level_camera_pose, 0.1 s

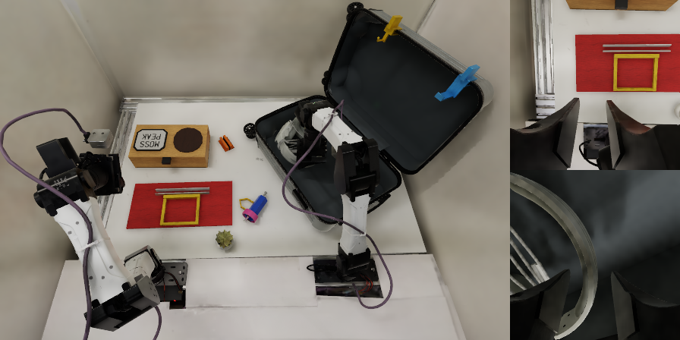R 184 871 565, 12 99 -9, -10 -8 -99, 49. L -371 671 365, -4 74 67, 100 1 5, 31. Camera 950, 1 86 52, 100 -2 0
R546718391512599491490492401049 L407668341496574567600501505031

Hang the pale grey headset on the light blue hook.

R546718391512599491489492401050 L407668341496574567600501506032
